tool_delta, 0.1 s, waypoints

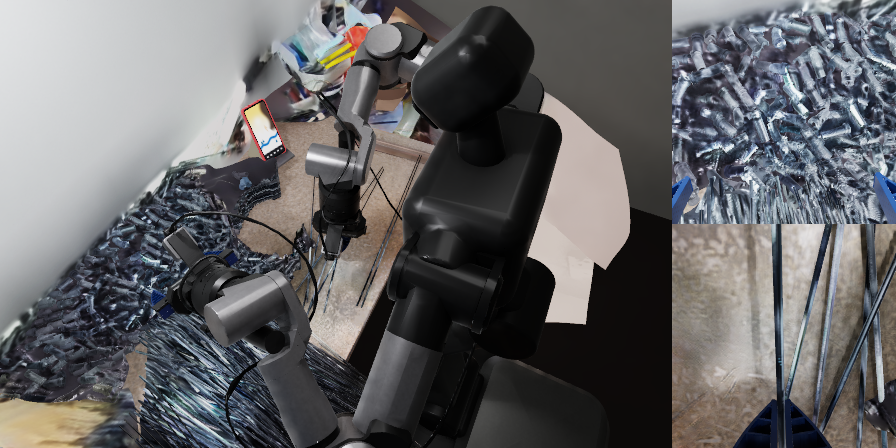R 9 968 682, 0 100 -3, -98 0 19, 4. L -290 781 484, -62 57 54, 66 1 75, 102. Camera 1031, 0 79 61, 100 0 0

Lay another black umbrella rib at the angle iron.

R475444503500498515496
